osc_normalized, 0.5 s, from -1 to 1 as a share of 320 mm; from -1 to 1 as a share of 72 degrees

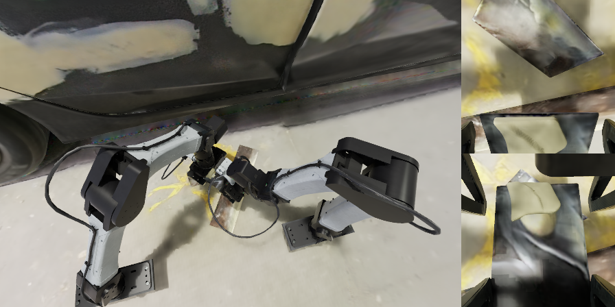R 223 -68 110, 48 43 -77, 68 -74 1, 71. L 277 -19 103, -7 -5 -100, 67 -74 -1, 93. Camera -24 -20 822, 44 -11 -89, -25 -97 0

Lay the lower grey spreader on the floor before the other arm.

[-0.002, 0.001, 0.001, 0.001, -0.002, 0.002, -0.33, 0.001, -0.002, 0.000, 0.000, 0.000, 0.000, -0.64]
